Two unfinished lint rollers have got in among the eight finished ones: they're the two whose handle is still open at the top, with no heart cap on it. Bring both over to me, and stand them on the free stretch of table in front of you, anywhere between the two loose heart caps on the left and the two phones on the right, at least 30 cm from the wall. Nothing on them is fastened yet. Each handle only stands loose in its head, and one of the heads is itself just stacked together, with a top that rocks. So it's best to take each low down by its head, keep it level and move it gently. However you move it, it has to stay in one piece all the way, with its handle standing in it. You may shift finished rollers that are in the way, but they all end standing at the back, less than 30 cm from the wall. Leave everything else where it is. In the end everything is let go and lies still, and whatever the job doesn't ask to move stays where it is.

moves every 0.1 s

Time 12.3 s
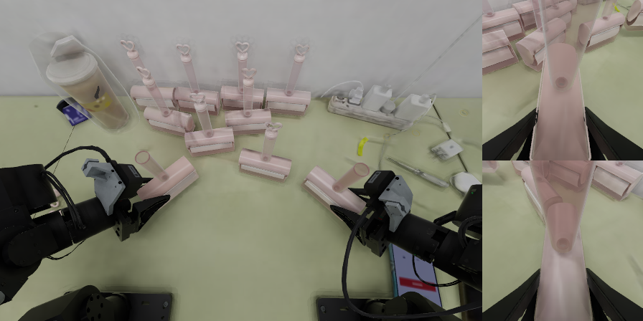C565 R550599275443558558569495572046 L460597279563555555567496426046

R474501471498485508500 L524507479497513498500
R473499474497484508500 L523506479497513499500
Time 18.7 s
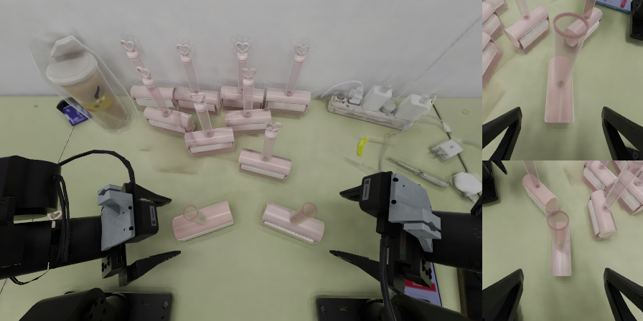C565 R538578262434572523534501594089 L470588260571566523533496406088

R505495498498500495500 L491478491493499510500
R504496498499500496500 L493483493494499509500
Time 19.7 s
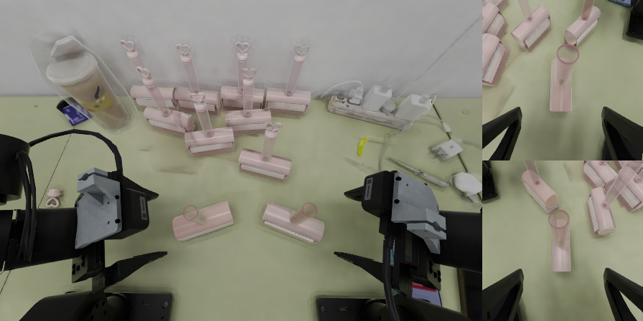C565 R539577261437575522534501594089 L469579260564574521533498406088

L498493503
L498495502
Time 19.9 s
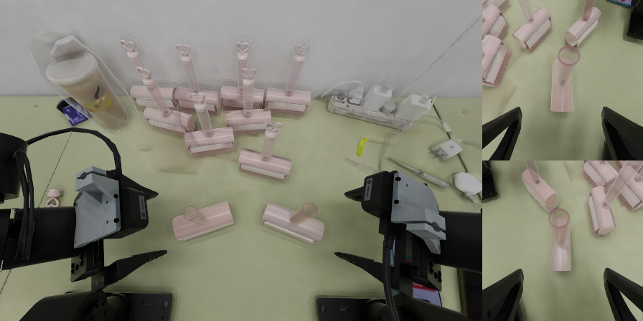C565 R539577261438575522534501594089 L469579260564574521533498406088

L498495501
L498495501
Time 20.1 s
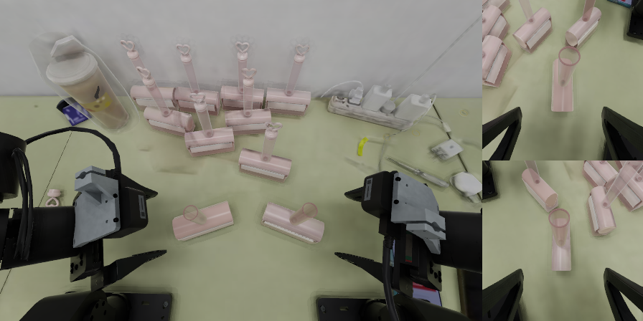C565 R539577261438575522534501594089 L468578260564574521533499406088

L499496501
hold
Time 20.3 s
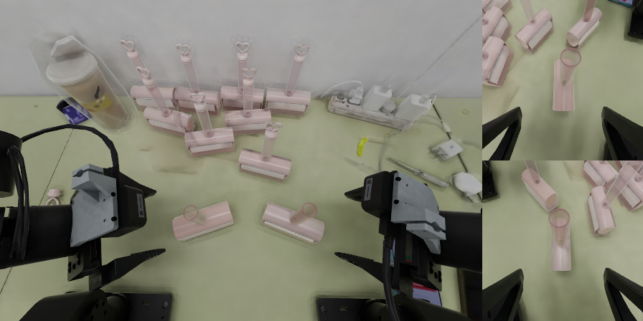C565 R539577261438575522534501594089 L468578261563574522533500406088

hold
hold
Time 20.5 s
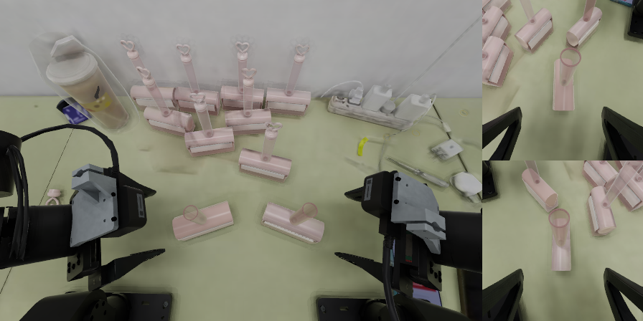C565 R539577261438575522534501594089 L468578261563575522533499406088

hold
hold
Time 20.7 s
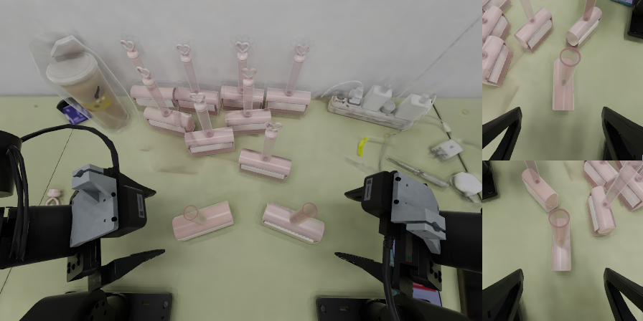C565 R539577261438575522534501594089 L468578261563575521533499406088

hold
hold
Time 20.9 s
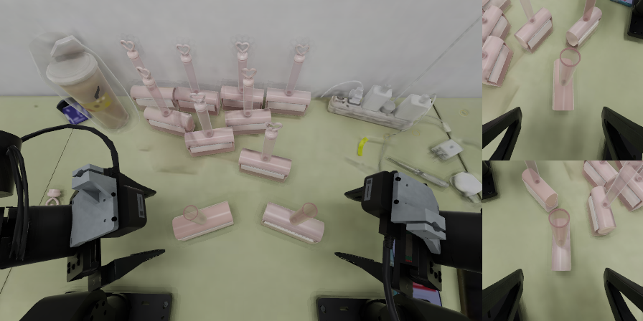C565 R539577261438575522534501594089 L468578261563575521533499406088

hold
hold
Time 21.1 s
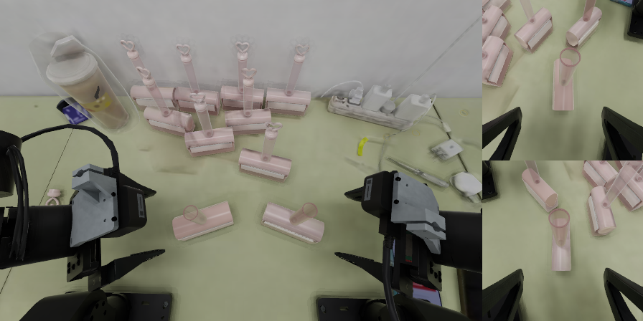C565 R539577261438575522534501594089 L468578261563575521533499406089

hold
hold
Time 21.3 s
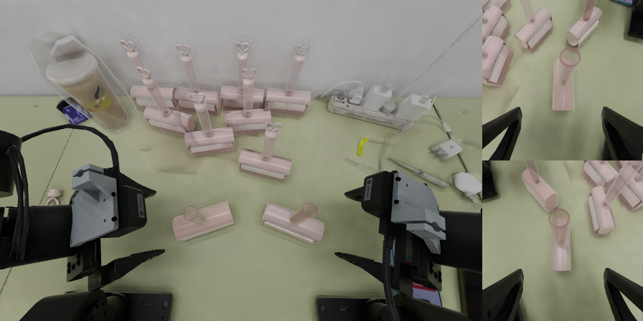C565 R539577261438575522534501594089 L468578261563575521533499406089

hold
hold
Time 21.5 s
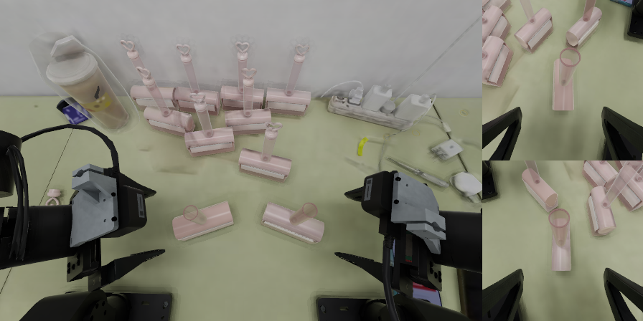C565 R539577261438575522534501594089 L468578261563575521533499406089

hold
hold
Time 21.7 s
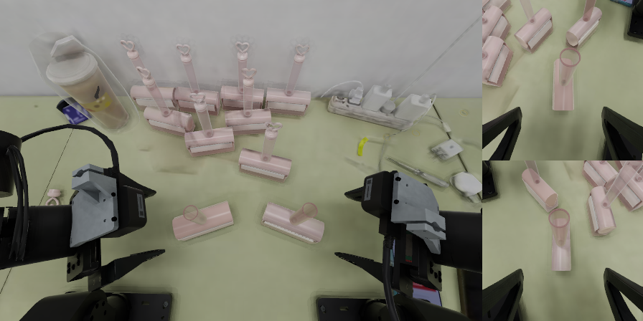C565 R539577261438575522534501594089 L468578261563575521533499406089

done
